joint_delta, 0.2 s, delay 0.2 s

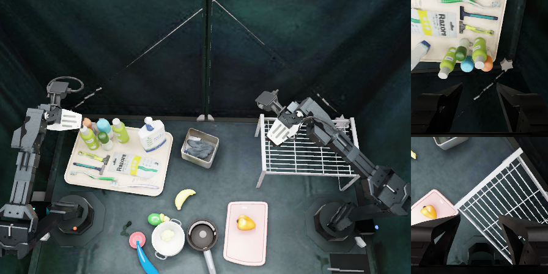R joints -42 -12 -6 0 99 2, 200 -225 310, 11 13 -99, 75 -66 0, 54. L joints 86 -35 22 0 82 0, 241 449 263, 37 -3 -93, 7 100 -1, 54. Camera -297 3 1304, 44 0 -90, 3 -100 1

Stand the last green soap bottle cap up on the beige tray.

done
